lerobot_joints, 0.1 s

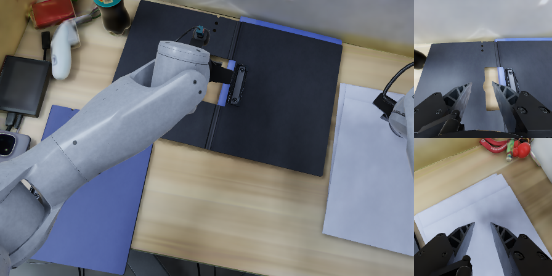R joints -62 -53 62 -70 102 39 -67, 497 -385 34, 26 -24 -94, -60 -80 4, 30. L joints 46 -75 -31 -71 -83 43 51, 568 35 78, 55 -5 -83, -15 -99 -4, 39. Camera 142 -22 874, 33 3 -94, 10 -100 0
{"right_j1.pos": -62.0, "right_j2.pos": -53.0, "right_j3.pos": 61.6, "right_j4.pos": -69.6, "right_j5.pos": 102.3, "right_j6.pos": 38.9, "right_j7.pos": -66.5, "right_grip.pos": 36, "left_j1.pos": 45.7, "left_j2.pos": -75.0, "left_j3.pos": -31.5, "left_j4.pos": -70.8, "left_j5.pos": -82.8, "left_j6.pos": 43.2, "left_j7.pos": 51.3, "left_grip.pos": 47}

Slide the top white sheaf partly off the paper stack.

{"right_j1.pos": -46.4, "right_j2.pos": -61.9, "right_j3.pos": 55.0, "right_j4.pos": -47.8, "right_j5.pos": 95.0, "right_j6.pos": 43.1, "right_j7.pos": -64.0, "right_grip.pos": 37, "left_j1.pos": 45.7, "left_j2.pos": -75.0, "left_j3.pos": -31.5, "left_j4.pos": -70.8, "left_j5.pos": -82.8, "left_j6.pos": 43.2, "left_j7.pos": 51.3, "left_grip.pos": 46}
